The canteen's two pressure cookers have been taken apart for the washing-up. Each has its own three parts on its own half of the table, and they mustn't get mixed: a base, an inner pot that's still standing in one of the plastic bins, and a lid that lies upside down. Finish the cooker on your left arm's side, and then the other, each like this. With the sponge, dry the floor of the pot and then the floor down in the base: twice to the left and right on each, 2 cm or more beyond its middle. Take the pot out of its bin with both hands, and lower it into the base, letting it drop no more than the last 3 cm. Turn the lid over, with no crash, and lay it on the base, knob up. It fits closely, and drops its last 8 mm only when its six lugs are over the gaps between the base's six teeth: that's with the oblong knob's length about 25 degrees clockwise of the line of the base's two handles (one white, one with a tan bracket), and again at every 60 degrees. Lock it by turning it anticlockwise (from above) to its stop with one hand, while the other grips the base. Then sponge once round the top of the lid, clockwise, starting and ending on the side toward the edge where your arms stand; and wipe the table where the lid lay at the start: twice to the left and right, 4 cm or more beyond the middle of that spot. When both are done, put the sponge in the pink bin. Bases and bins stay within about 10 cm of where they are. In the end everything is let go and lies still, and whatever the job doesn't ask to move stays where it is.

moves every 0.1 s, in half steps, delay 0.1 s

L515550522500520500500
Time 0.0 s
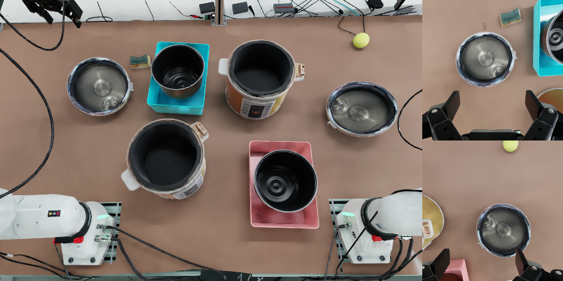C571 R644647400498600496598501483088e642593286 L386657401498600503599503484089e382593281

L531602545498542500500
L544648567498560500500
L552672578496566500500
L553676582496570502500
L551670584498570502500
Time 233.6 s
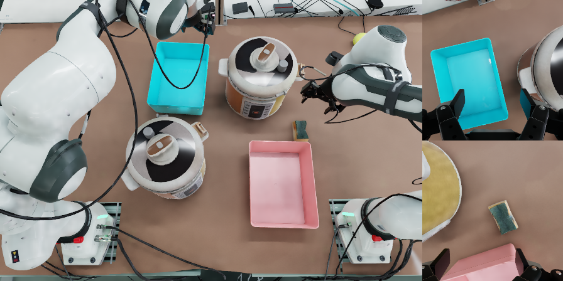C571 R592716351488599497594511466088e638589262 L480673408508597525595500470077e418605286

R512660492511442480500 L358484554460506513506
R502658508507450484500 L374492558466504513506
R496626514502462488500 L412498553476504511506
R492598514500472492500 L442502548482504509500
R489554516502482496500 L477500535492504506500
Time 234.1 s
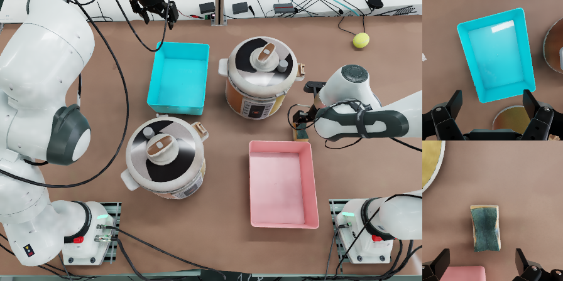C571 R595743348499600498600501496088e634591276 L454671414502600501595499469083e415609298

R491522522504490498500 L495496528496504504500
R493502524506494498500 L505492520
R497494522506496498500 L506488514
R497494518506496498500 L502488514
R499494516 L498488514
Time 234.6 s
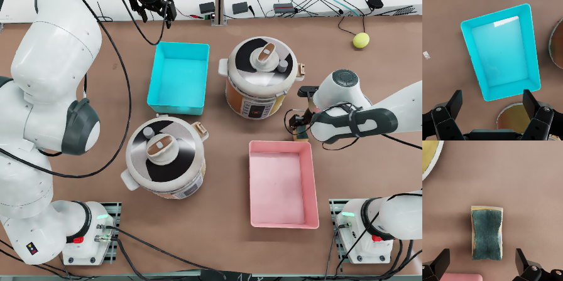C571 R594746349500600498600500501088e632592283 L454672415500600499595500468083e416613303

R500496514 L496492514
R502498510 L496496512
R502500506 L500500506
hold
L504500498
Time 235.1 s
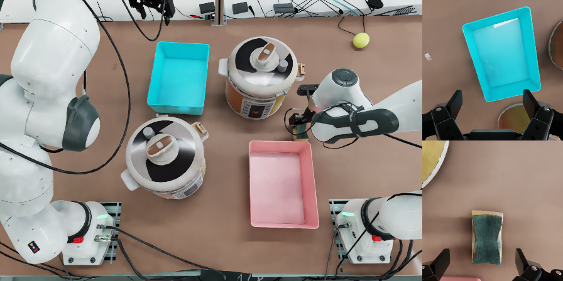C571 R594746351500600500600500501088e632592283 L453671417500600499595500467083e416614305

hold
hold
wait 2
R498534498
R496566496
R496578494
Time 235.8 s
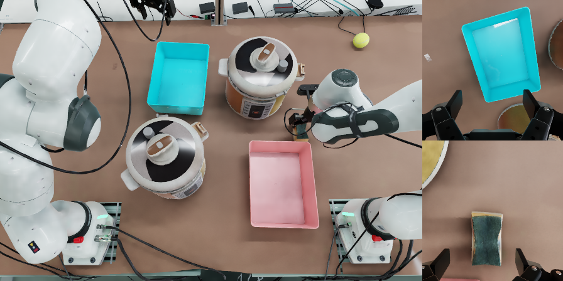C571 R594747351501600502600499501088e632593286 L454671417500600499594500467083e416615305

R498578492
R502560496
R504538504
R502516506
R502504506
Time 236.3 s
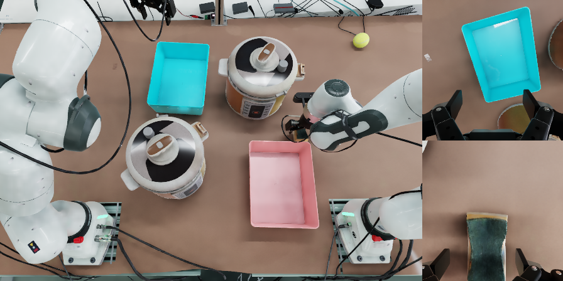C571 R593759350500600500600500501088e630597296 L454671417500600499594500467083e416615305

R502498504500500500460
R502498502500500500460
R502498502500500500460
R502498502500500500460
R502498500500500500460
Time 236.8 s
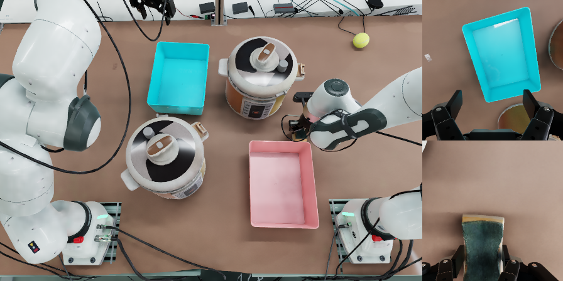C571 R593759350500600500600500501046e630598297 L454671417500600499594500467083e416615305

R500498500500500500460
R500498498500500500460
R500498498500500500460
hold
hold
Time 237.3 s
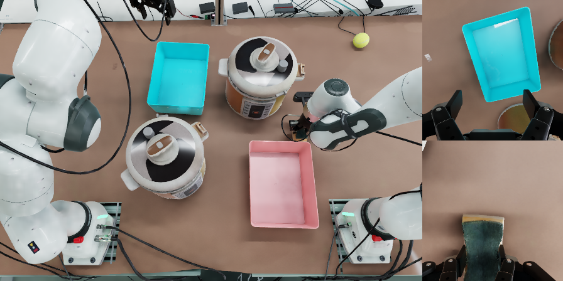C571 R594759350500600500600500501046e629598297 L454671417500600499594500467083e416615305

hold
hold
R500442498500496500490
R500388498502490500490
R500334498504484500490
